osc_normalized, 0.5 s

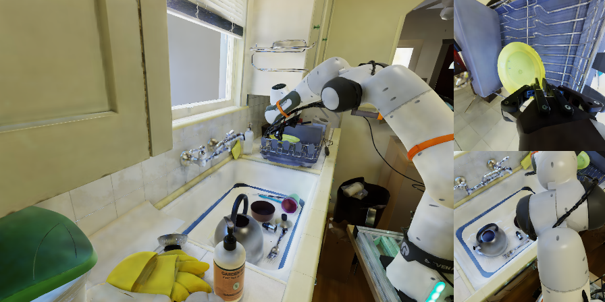R 396 -721 287, -11 -46 -88, 21 85 -48, 16. Camera 416 559 636, 21 -92 -33, -97 -24 3

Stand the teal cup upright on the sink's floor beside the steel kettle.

[0.012, 0.043, 0.380, 0.002, 0.010, -0.011, 0.13]
